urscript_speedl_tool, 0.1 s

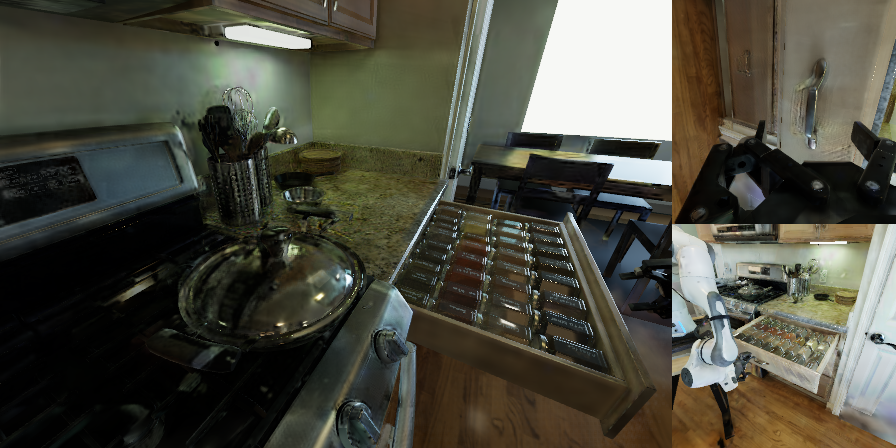R 708 465 528, -76 51 41, -46 -86 22, 89. Camera 358, 0 46 89, 100 1 0

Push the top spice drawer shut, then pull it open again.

speedl(in_tool([0.000, 0.000, 0.000, 0.00, 0.00, 0.00]), a=5)
rq_move(0)
